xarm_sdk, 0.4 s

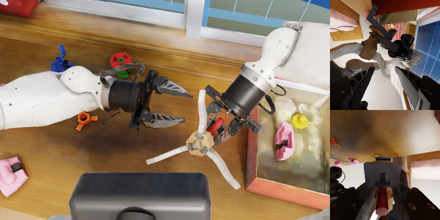R 283 -107 222, -57 60 -56, -66 -74 -12, 30. L 323 -51 292, -27 -94 19, 96 -26 7, 55. Camera 0 -25 854, 49 2 -87, 2 -100 -1
right.set_servo_cartesian([283.0, -107.1, 221.7, -167.5, 55.1, -31.4])
right.set_gripper_position(308)
left.set_servo_cartesian([323.4, -50.8, 292.2, 21.1, 78.5, -84.6])
left.set_gripper_position(564)

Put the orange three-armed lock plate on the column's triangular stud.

right.set_servo_cartesian([283.0, -107.0, 221.8, -167.4, 55.1, -31.4])
right.set_gripper_position(0)
left.set_servo_cartesian([340.5, -35.4, 283.3, -26.5, 80.8, -130.7])
left.set_gripper_position(566)
